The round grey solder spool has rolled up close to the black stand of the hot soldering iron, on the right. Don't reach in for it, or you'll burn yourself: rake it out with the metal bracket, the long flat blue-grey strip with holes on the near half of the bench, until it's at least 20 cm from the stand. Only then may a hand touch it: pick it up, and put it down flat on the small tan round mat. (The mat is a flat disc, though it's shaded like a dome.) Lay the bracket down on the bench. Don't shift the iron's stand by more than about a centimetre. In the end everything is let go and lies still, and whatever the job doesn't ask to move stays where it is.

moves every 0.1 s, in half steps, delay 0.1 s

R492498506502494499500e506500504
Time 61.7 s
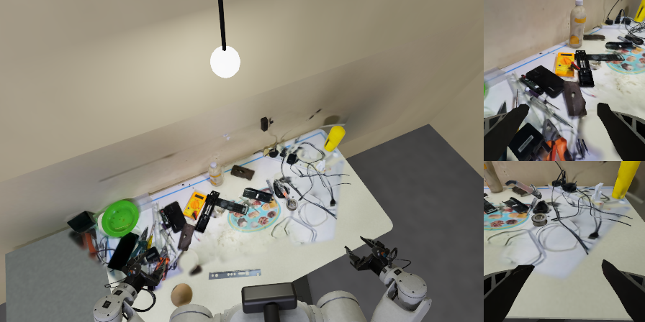C561 R615777310463559572590502544082e590757204 L416775293526557578595498470083e458758194

R466492521507480501500e525496510
R431484541514460502500e548492521
R402482546520444504500e570486533
R379484539521432505500e586478543
R370490522519424506500e595468553
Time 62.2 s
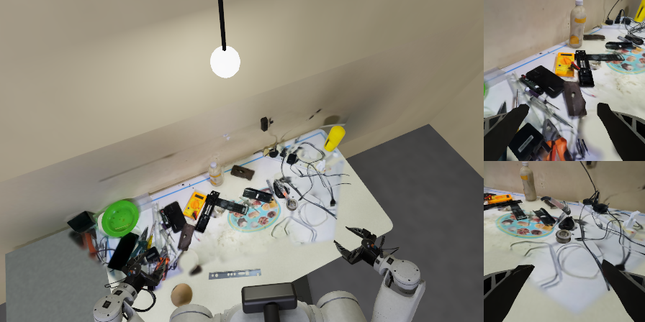C561 R598773318440550562570496571082e601754209 L416775293526557578595498470083e458758194

R374496497518422509500e600456562
R390506476512426512500e597444566
R414516457506432513500e591434571
R445522447504440512500e580426572
R474528446500452509500e568422569
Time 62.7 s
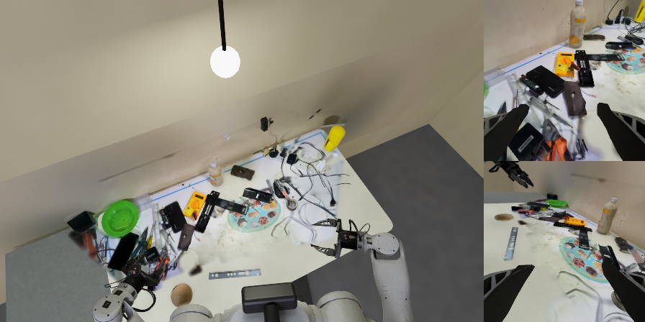C561 R570772313408535516512487598082e624741224 L416775293526557578595498470083e458758194

R500530451495464504500e554422565
R517528458494474501500e541426556
R528524466495482498500e529436546
R529518477496488497500e519452535
R519512488497494499500e510472520
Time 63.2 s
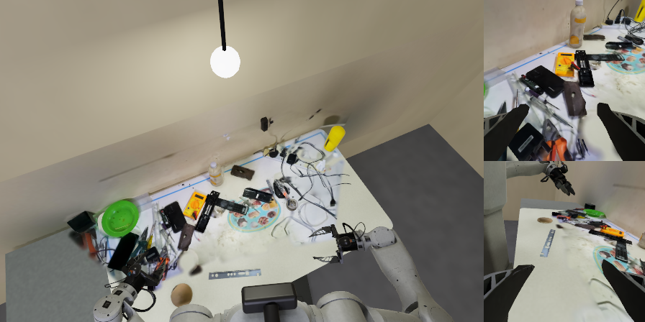C561 R571778302405531490485489598082e636723239 L416775293526557578595498470083e458758194

R507504496e504488507
hold
hold
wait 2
R499502498e500498500
R491508495502498499500e500504500
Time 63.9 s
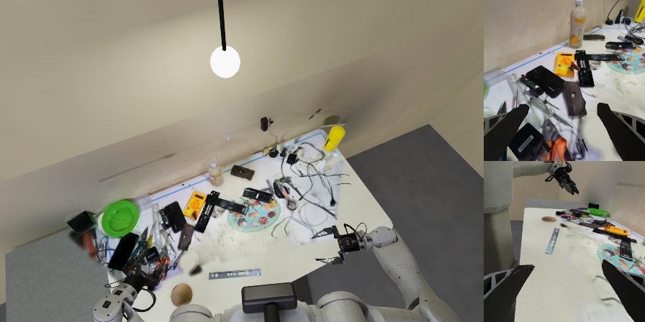C561 R573778302406531488484489598082e637720241 L416775293526557578595498470083e458758194

R481518489503494496500e496512502
R468524485505490497500e495520503
R455526482508486498500e492526506
R446530480510482497500e489530510
R434532479513480498500e486534513
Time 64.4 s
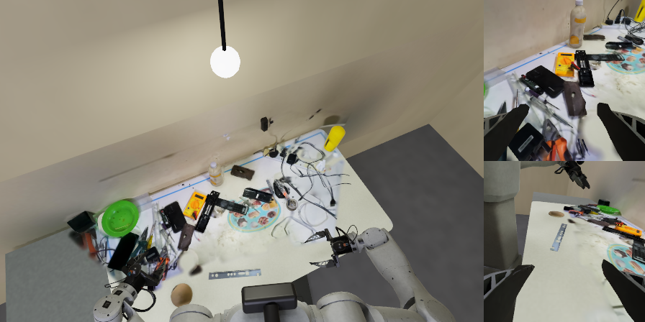C561 R566785298408535481475486596082e636724242 L416775293526557578595498470083e458758194

R423532475517476498500e483538520
R413530474521472498500e479540526
R405528475524466499500e477542534
R400524473529462499500e473542545
R396516475536460500500e471538550
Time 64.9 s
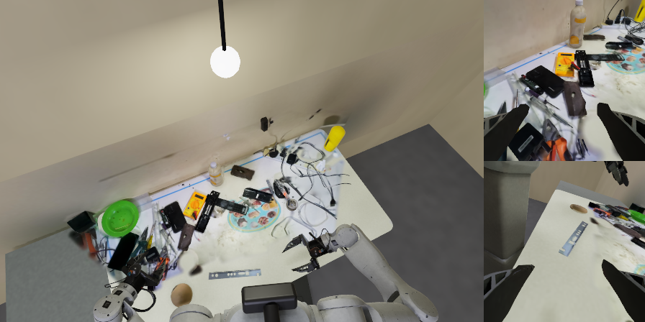C561 R546794291417543466451471582082e631733249 L416775293526557578595498470083e458758194

R394510474538456501500e467532559
R396506473544452503500e462528568
R401502475548450503500e460520573
R407498474551446504500e458512578
R414496475555444504500e457502584
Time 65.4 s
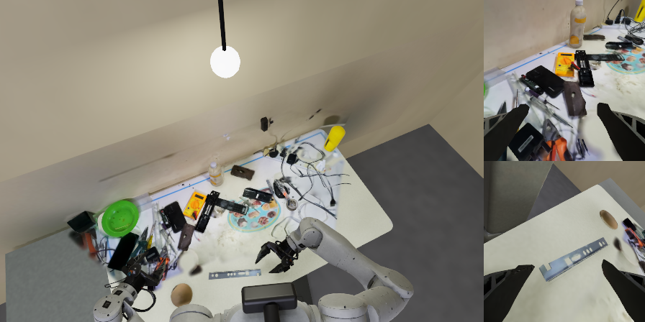C561 R520799284434560454425447539082e622740264 L416775293526557578595498470083e458758194

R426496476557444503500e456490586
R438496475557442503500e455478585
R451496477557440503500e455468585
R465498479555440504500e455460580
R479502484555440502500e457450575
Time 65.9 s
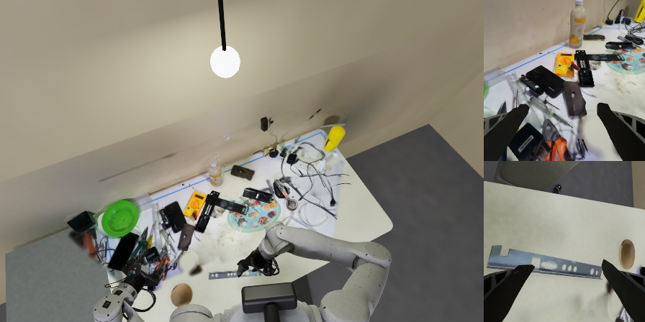C561 R504799279454581463425443467082e611736285 L416775293526557578595498470083e458758194

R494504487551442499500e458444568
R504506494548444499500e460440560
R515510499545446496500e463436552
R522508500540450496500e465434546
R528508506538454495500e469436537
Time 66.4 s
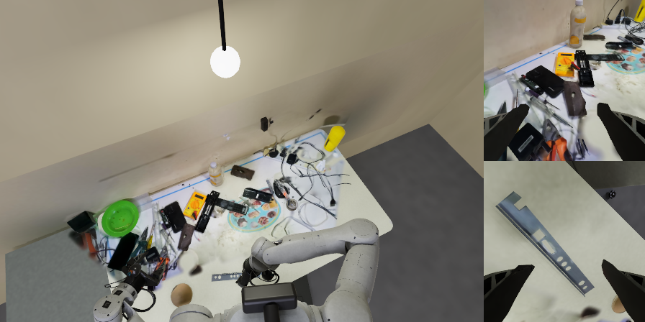C561 R504801277469594483456470415082e601722301 L416775293526557578595498470083e458758194

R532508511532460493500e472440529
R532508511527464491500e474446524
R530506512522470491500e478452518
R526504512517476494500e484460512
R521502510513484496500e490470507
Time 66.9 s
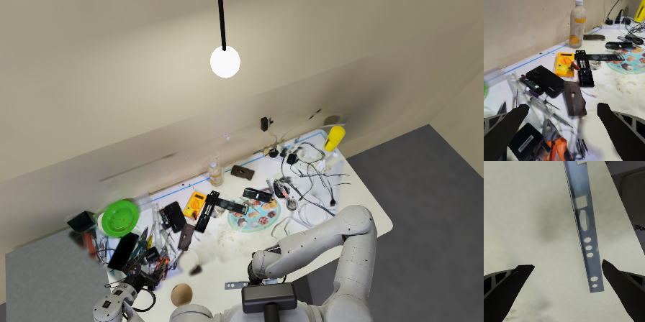C561 R511803280478597499485495401082e594709307 L416775293526557578595498470083e458758194

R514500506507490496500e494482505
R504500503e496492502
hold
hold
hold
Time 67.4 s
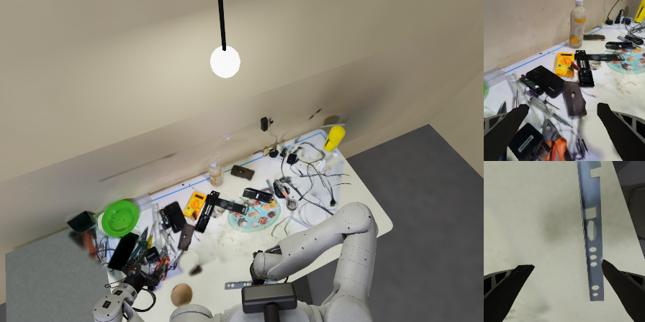C561 R514803280480598501491499400082e592705308 L416775293526557578595498470083e458758194

hold
R520504486501494493500e491488504
R566512458500480478500e469460513
R609514444500468464500e452438517
R600508464500474469500e461446510
R550500489502490486500e484472503
R513498498
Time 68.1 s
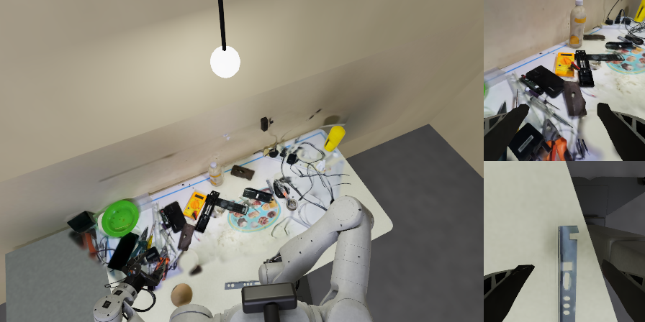C561 R531806272499600500508500400082e585696311 L416775293526557578595498470083e458758194

hold
hold
hold
R499512498498500501470
R499524498498500501470
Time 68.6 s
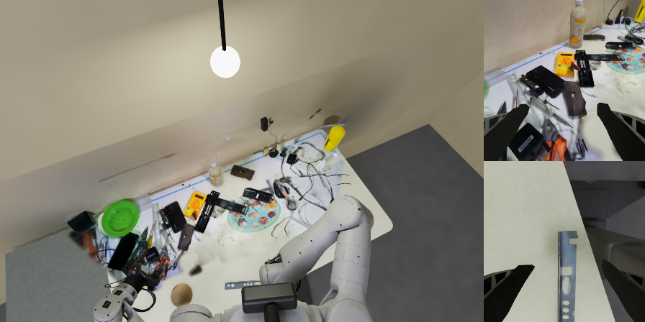C561 R532806272500600500509500400076e584696311 L416775293526557578595498470083e458758194

R504532498500500500482e470502506
R503532496e463496507
R504522503
R501518502499500498490
R502522499499500498490
